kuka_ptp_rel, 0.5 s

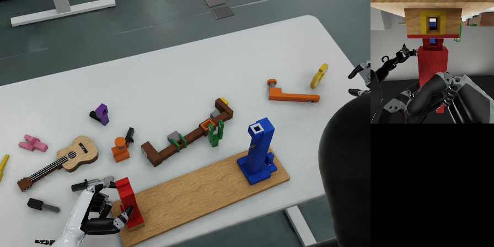R joints 18 -74 36 96 -41 -27 20, 442 -320 206, 43 90 -8, 89 -41 21, 27, tips -46 123 178, -51 174 197, -52 124 145, -72 130 134, -91 136 124. L joints -6 50 -36 -95 51 14 -27, 344 200 119, 16 -98 10, 99 16 0, 37, tips 51 108 186, 55 181 196, 55 125 144, 76 130 135, 96 133 126. Camera -14 172 858, 56 -15 -82, -26 -97 0

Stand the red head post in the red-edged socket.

R: GRIP(32.3)
L: PTP_REL {A1 -0.06, A2 -1.61, A3 0.52, A4 2.19, A5 0.74, A6 -0.21, A7 -0.96}
L: GRIP(0.0)
